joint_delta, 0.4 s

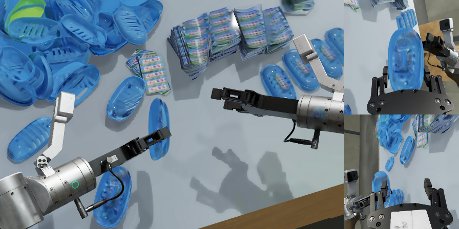R joints 13 61 -36 -103 122 24 0, 461 -142 119, 58 73 -36, 4 -46 -89, 64. L joints -25 45 47 -100 -111 35 0, 421 8 120, 33 -88 -33, -23 -41 88, 59. Camera 119 64 816, 44 -13 -89, -28 -96 0

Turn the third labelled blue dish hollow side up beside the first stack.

R546545524479473569360499 L467530523390526518679459
